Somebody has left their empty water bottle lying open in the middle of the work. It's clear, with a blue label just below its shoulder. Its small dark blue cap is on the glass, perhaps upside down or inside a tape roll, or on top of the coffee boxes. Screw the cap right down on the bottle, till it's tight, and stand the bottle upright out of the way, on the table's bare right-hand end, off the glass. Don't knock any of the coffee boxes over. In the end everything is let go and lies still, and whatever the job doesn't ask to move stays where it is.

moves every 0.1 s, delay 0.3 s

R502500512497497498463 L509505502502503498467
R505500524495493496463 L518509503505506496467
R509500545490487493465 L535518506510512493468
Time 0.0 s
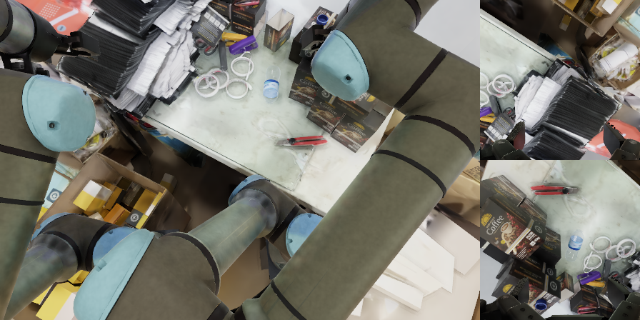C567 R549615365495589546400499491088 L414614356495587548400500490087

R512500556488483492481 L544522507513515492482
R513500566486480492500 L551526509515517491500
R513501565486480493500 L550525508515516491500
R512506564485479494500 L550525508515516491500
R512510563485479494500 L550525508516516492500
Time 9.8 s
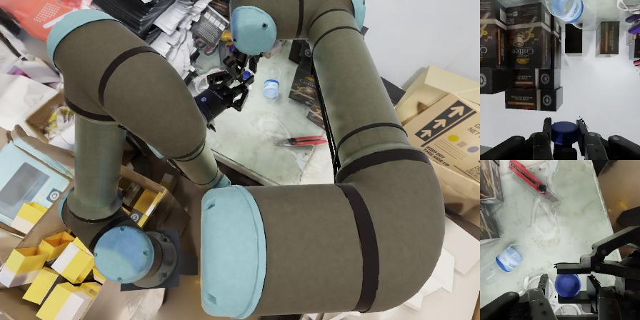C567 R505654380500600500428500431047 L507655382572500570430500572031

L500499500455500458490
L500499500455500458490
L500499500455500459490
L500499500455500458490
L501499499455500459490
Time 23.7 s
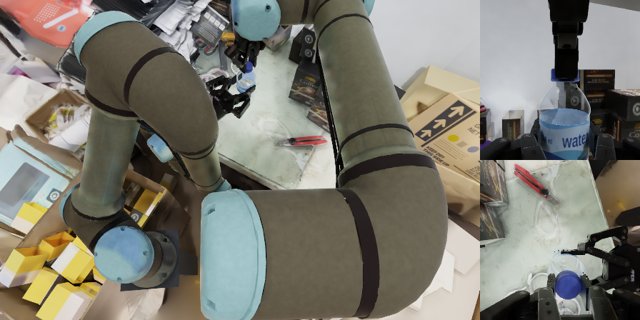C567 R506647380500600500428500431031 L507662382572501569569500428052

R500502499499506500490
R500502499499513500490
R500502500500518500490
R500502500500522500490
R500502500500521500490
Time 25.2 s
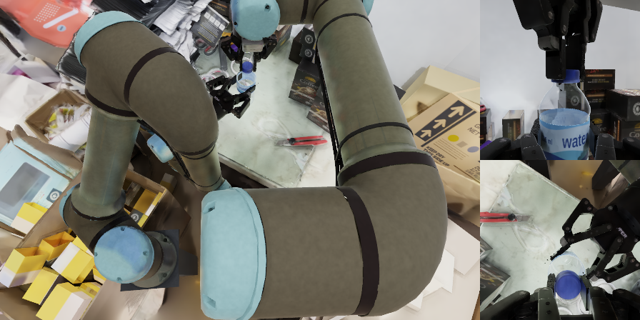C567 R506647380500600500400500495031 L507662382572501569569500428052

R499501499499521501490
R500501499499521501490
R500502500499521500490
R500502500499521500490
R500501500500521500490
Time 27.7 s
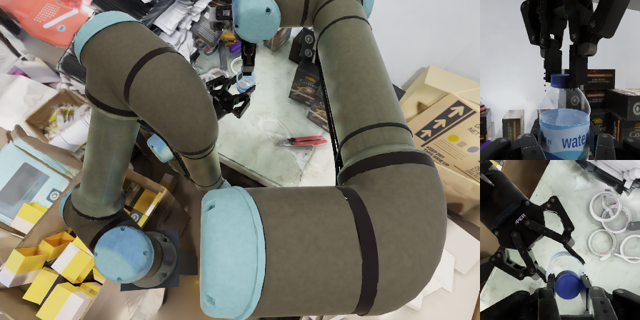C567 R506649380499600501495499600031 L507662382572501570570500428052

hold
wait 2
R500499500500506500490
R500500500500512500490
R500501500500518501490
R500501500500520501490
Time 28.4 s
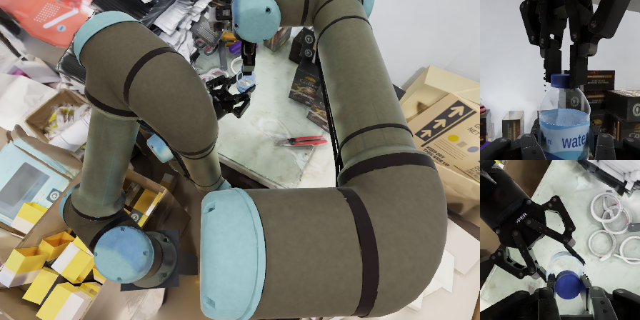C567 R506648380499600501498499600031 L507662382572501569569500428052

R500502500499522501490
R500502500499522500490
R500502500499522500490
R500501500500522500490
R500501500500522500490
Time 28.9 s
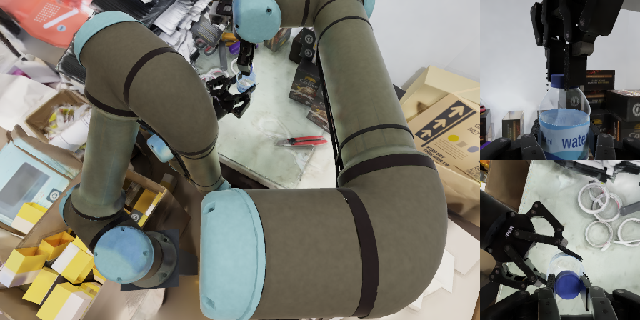C567 R506648380499600501526499597031 L507662382572501569569500428052

R500501500500522500490
R500500500500500500490
R500500500500500500490
hold
R500500500500506500490
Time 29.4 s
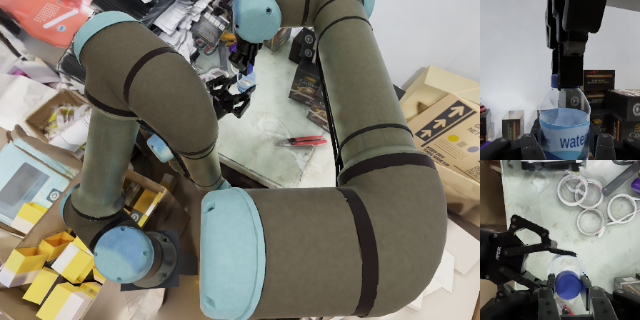C567 R506649380499600501556499583031 L507662382572501569569500428052

hold
hold
R500500500500504500490
R500500500500508500490
R500500500500510500490 L500500500500500500536
R500500500500510500490 L500500500500500500536
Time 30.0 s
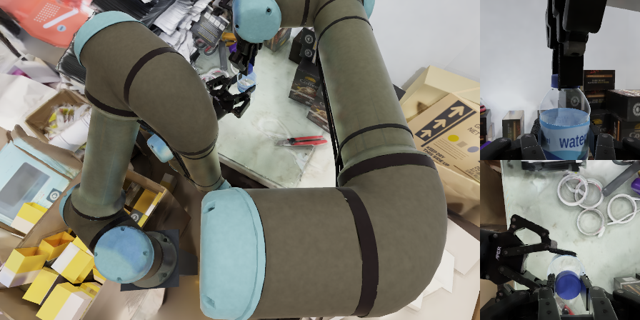C567 R506649380499600501555499584031 L507662382572501569569500428052

R500500500500506500490 L495500496500500500536
R500500500500503500490 L491500491500500500530
L487500488500500500518
L488500488500501500506
R509502490 L476501477
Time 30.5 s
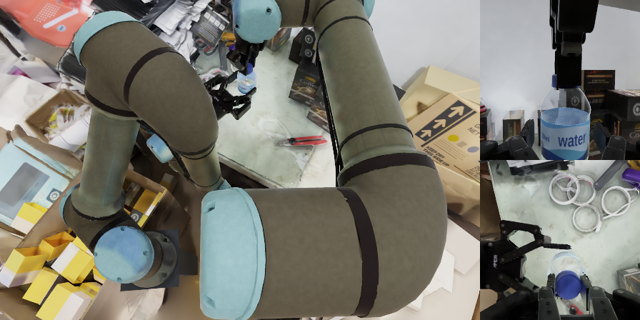C567 R506649380500600501565499576031 L506662381572501570570500428075

R518504480 L464500466
R535507463 L471501473
R544508454 L488500489
R552509448
R554509451
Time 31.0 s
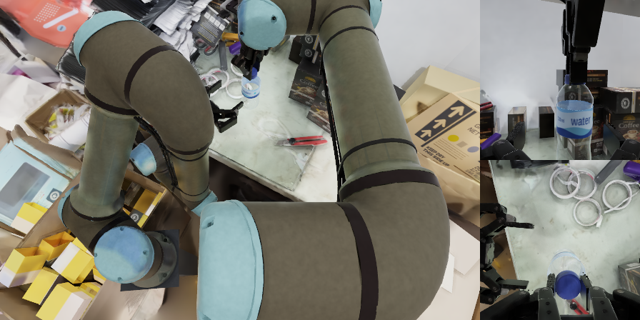C567 R510649376500600501565499576031 L496662371572501569569500428088

R557510454
R558510456
R559509457
R560509458
R561509458499500500490
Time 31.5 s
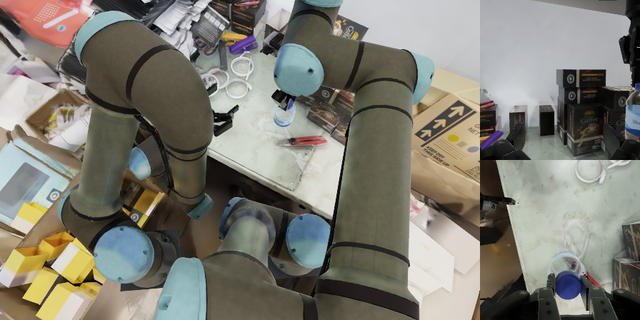C567 R535654354500600501565499576031 L494662370572501569569500428088

R560509458
R559515459
R558521460
R541542473
R524557484
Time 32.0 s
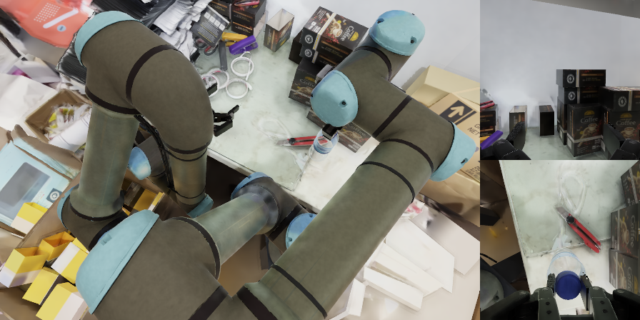C567 R563658336500600500565500576031 L494662370572501569569500428088

R506550495
R503531497
R500511500
R500505500
R501500501
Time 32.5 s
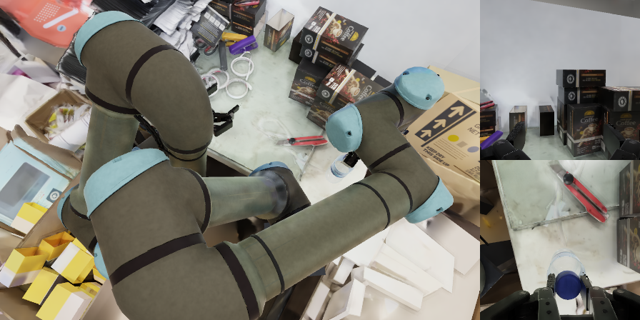C567 R577676326500600500565500576031 L494662370572501569569500428088

hold
hold
hold
R500501500
R500502500
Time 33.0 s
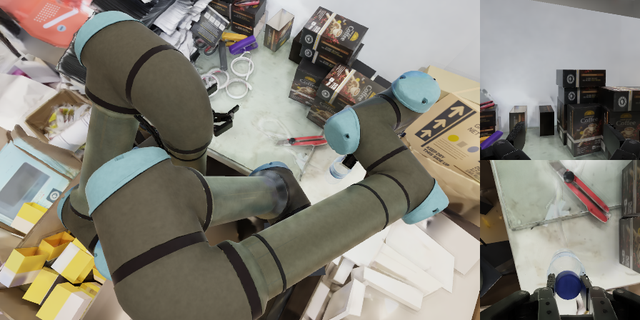C567 R577678326500600500565500576031 L494662370572501569569500428088

R500503500
R500503500
R500503500
R500503500
R500503500
R499504500
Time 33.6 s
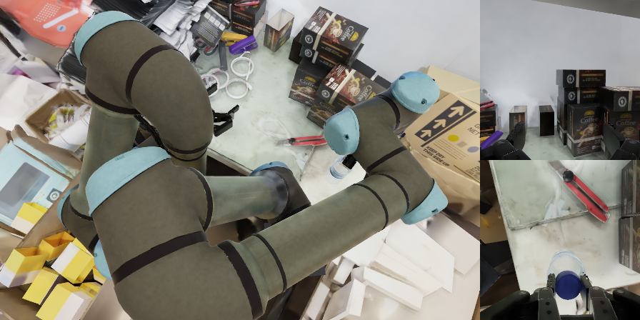C567 R577679326500600500565500576031 L494662370572501569569500428088

R499503500
R499504499
R500500500
hold
R499499500
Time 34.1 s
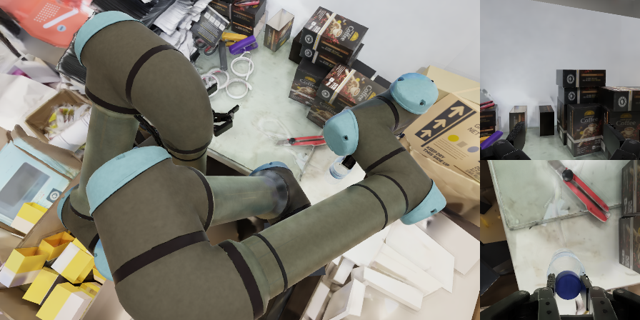C567 R577679327500600501565499576031 L494662370572501569569500428088

hold
hold
R500500500500500500528
R500500500500500500528
R500500500500500500528
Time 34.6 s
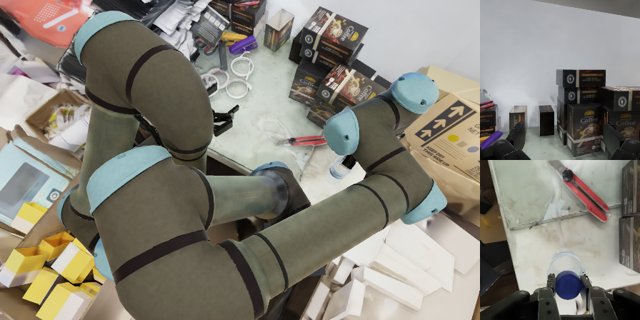C567 R577679327500600500565500576031 L494662370572501569569500428088

R500500500500500500519
R500500500500500500506
hold
hold
hold
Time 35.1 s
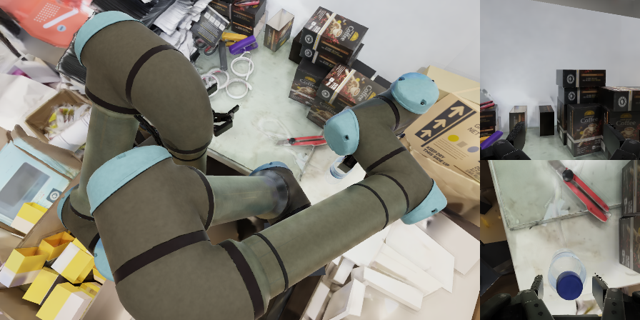C567 R577679327500600500565500576059 L494662370572501569569500428088

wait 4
R500496500
R500492500
R500489500
R500490500
R500477500
R500464500
R500454500
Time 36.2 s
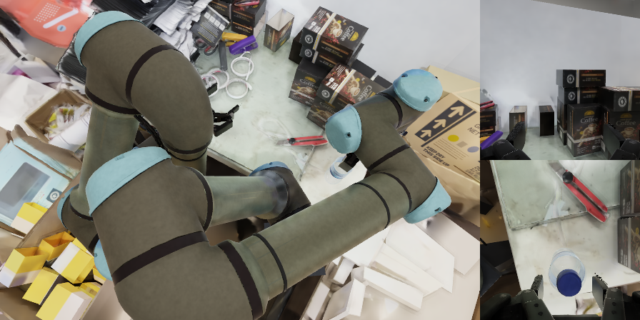C567 R577677326500600500565500576059 L494662370572501569569500428088

R500456500
R500472500
R500488500
hold
hold
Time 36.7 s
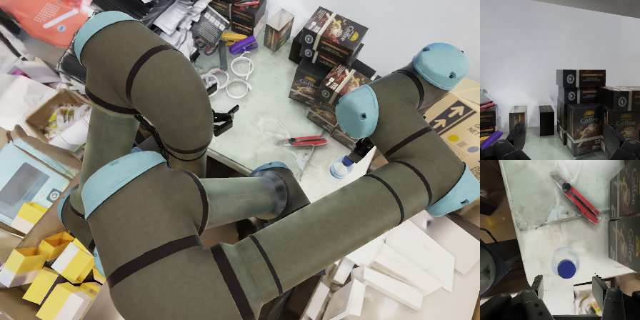C567 R577661326500600500565500576059 L494662370572501569569500428088

hold
hold
hold
hold
hold
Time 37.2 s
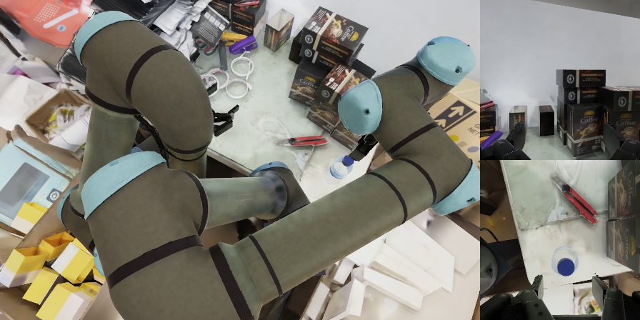C567 R577659326500600500565500576059 L494662370572501569569500428088

hold
hold
hold
hold
hold
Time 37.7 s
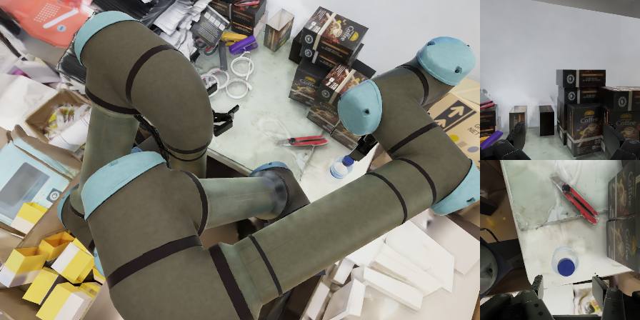C567 R577659326500600500565500576059 L494662370572501569569500428088

done
